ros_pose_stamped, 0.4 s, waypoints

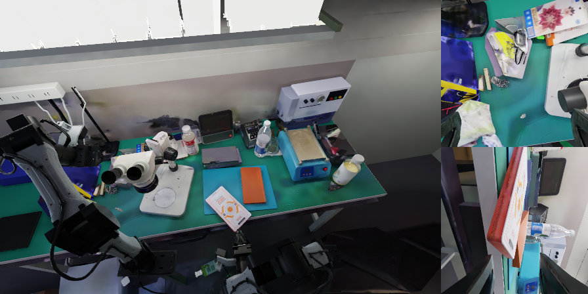R 79 -40 36, 97 7 -21, 21 5 98, 42. L 273 482 315, 49 2 -87, 1 -100 -2, 98. Camera -129 21 862, 62 0 -78, -3 -100 -2
right_pose: {position: {x: 0.0794, y: -0.0403, z: 0.0359}, orientation: {x: 0.520, y: 0.578, z: 0.453, w: 0.435}}
right_gripper: {position: 0.0425}
left_pose: {position: {x: 0.2733, y: 0.4816, z: 0.3154}, orientation: {x: -0.968, y: -0.004, z: -0.252, w: 0.011}}
left_gripper: {position: 0.0980}

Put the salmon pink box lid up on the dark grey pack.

right_pose: {position: {x: 0.0821, y: -0.0454, z: 0.0166}, orientation: {x: 0.481, y: 0.573, z: 0.456, w: 0.482}}
right_gripper: {position: 0.0416}
left_pose: {position: {x: 0.2732, y: 0.4815, z: 0.3155}, orientation: {x: -0.968, y: -0.004, z: -0.252, w: 0.010}}
left_gripper: {position: 0.0982}
